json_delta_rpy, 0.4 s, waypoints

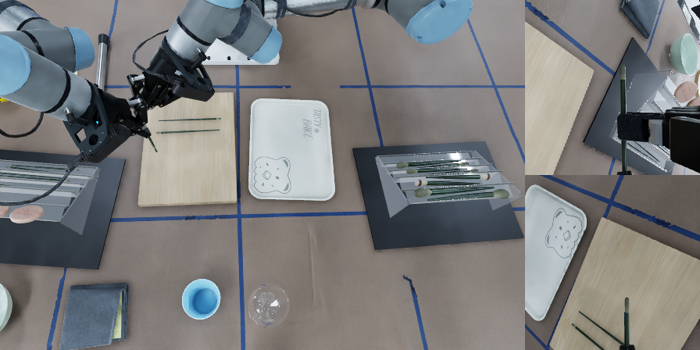R 465 -204 184, -20 39 -90, 41 -80 -43, 4. L 415 -216 185, 32 -62 -72, 33 -64 70, 3. Camera 847 -13 808, -40 8 -91, 6 100 6

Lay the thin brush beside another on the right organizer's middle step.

{"right": {"position": {"x": -0.8, "y": -2.1, "z": 5.5}, "rotation": {"roll": 0.0, "pitch": 0.1, "yaw": 0.2}, "grip": 0.00}, "left": {"position": {"x": -2.9, "y": 5.3, "z": 7.0}, "rotation": {"roll": -0.1, "pitch": -0.2, "yaw": -0.5}, "grip": 0.25}}
